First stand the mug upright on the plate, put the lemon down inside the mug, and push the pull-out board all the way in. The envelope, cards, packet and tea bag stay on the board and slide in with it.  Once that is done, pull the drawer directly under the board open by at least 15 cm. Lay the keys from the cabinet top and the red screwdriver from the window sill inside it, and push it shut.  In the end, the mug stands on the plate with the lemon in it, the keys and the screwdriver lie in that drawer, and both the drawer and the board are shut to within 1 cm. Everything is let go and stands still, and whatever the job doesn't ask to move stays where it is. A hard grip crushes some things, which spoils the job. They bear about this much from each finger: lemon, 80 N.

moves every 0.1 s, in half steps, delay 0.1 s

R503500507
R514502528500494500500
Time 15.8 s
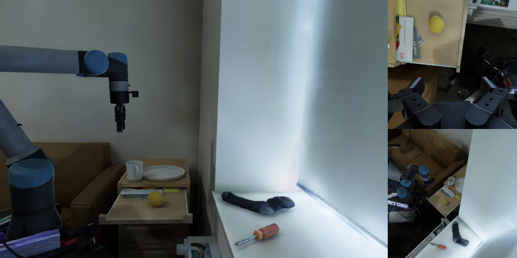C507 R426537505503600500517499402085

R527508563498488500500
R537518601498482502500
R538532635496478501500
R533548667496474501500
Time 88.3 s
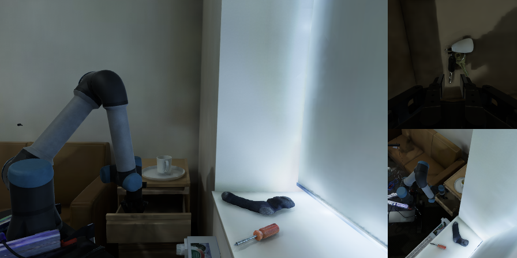C507 R429651539500600500600500497025

R500490498
R500490498
R500490498
R500492498
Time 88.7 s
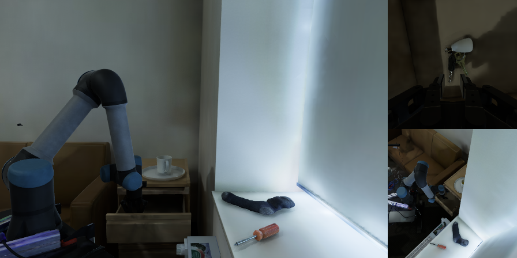C507 R429650539500600500600500497025

R500494498
R500496498
hold
hold
hold
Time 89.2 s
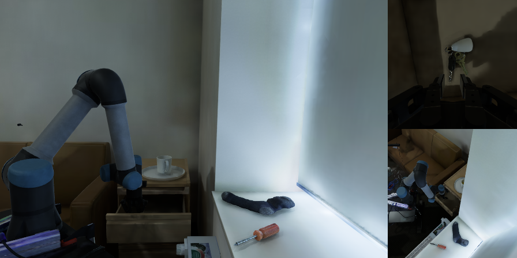C507 R429649539500600500600500497025

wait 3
R500476498
R500452498
R500416500
R500400500
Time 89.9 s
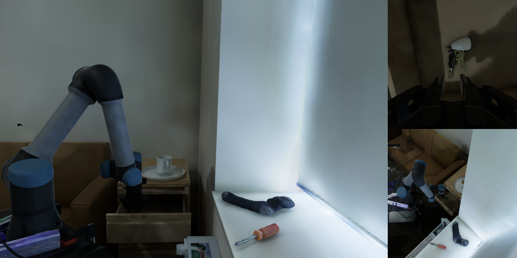C507 R429642539500600499600500497025

R506388489500506498505
R512390477500512498505
R525396457500524500517
R532402446500532500512
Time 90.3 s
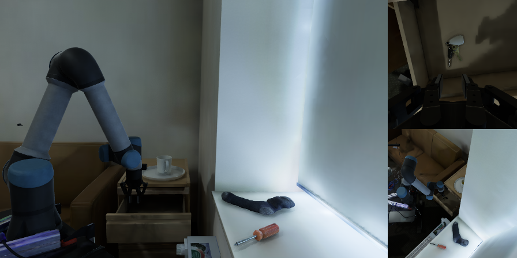C507 R431622535500600500600500490031

R536408437500536500522
R534412438502536500511
R530426448502530500516
R525440457500526500507
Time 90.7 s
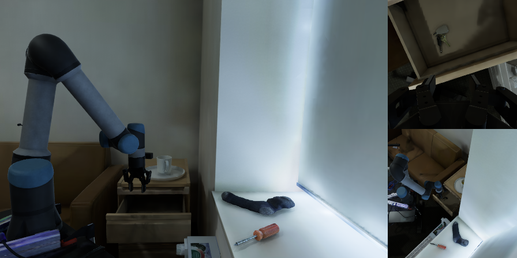C507 R438605524500600500595500468053

R513468478500512500506
R505486491
hold
hold
